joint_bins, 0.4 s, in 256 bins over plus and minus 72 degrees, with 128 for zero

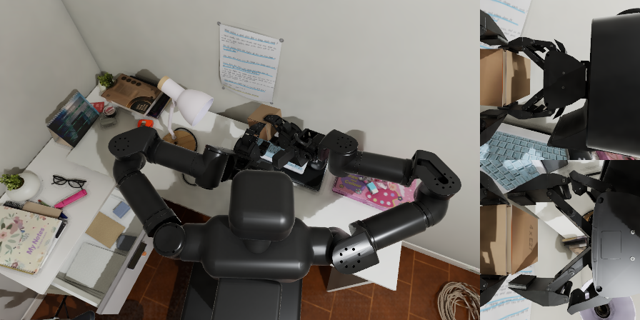R joints -118 -65 122 -140 -13 20 5, 445 -43 188, 61 72 -34, 26 22 94, 81. L joints 85 139 88 -149 60 63 48, 416 -36 196, 81 -58 -9, -27 -22 -94, 87. Camera -164 47 1064, 47 1 -88, 3 -100 1

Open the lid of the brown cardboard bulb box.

128 128 128 128 128 128 128 184 128 128 128 128 128 128 128 186
